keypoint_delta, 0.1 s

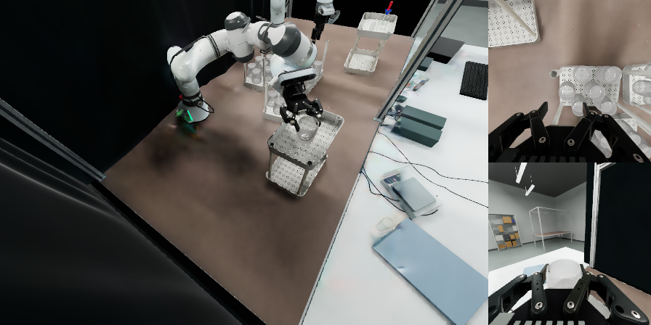R 179 475 468, 20 13 -97, -98 4 -19, 68. L 435 640 1416, -1 100 -1, -57 -1 -82, 79. Camera 861, -6 82 57, 100 7 0

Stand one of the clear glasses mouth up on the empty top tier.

R504528483455497490533490508 L500523501500500496505498503
